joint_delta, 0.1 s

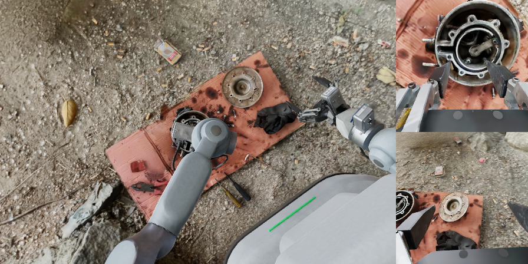R joints -114 74 29 123 11 -13 3, 308 -220 255, 82 10 -56, 12 -99 1, 101. L joints 26 -61 51 -87 -129 -16 -68, 378 83 92, 16 4 -99, 65 -76 7, 53. Camera 281 149 1283, 9 -7 -99, -58 -81 0

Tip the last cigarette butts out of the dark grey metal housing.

L519510480494488459499501
